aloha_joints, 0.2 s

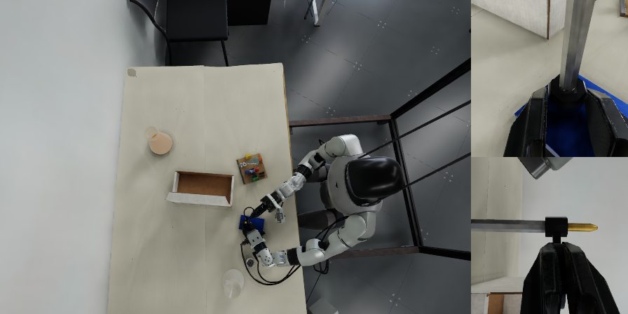R joints -29 -2 38 -1 -83 16 14, 350 69 125, 85 52 -1, 1 2 100, 6. L joints -52 33 -38 65 -38 -20 -57, 376 95 21, 38 -85 -36, -91 -41 1, 25. Camera 417 89 1143, -2 -25 -97, -100 10 0
[-0.905, 0.580, -0.664, 1.141, -0.667, -0.358, -0.998, 0.29, -0.504, -0.035, 0.658, -0.011, -1.446, 0.272, 0.253, 0.07]

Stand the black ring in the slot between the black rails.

[-0.905, 0.580, -0.664, 1.141, -0.667, -0.358, -0.998, 0.09, -0.504, -0.035, 0.657, -0.011, -1.443, 0.270, 0.253, 0.00]
